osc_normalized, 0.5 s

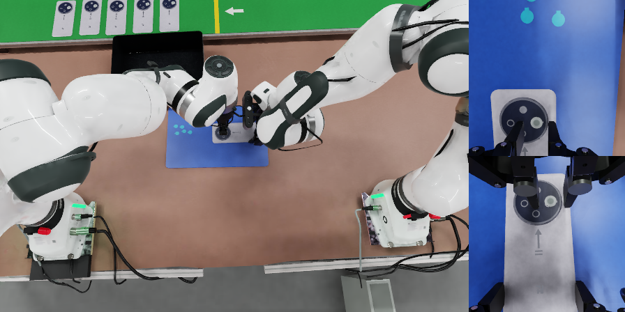R 259 -84 9, 1 35 -94, 100 -1 1, 73. L 274 11 33, 0 0 -100, 100 -1 0, 28. Camera -158 -8 1029, 31 -1 -95, -4 -100 0

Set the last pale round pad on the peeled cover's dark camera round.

[0.000, 0.000, 0.000, 0.000, 0.000, 0.000, -0.34, 0.003, -0.002, -0.004, 0.000, 0.000, 0.000, 0.40]
